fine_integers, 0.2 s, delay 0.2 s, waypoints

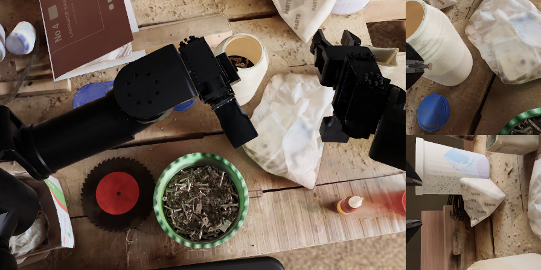R 546 -262 267, 86 -12 -50, 14 99 0, 44. L 510 -45 199, 33 -19 -92, -31 90 -30, 4. Camera 191 23 898, 29 -3 -96, -10 -99 0
54566,-26197,26740,1439,20923,-797,4379,50999,-4509,19950,-5148,27703,-3680,420

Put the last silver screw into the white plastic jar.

54565,-26199,26724,1361,20838,-812,4496,57450,-10200,21950,-1987,26327,-4312,0
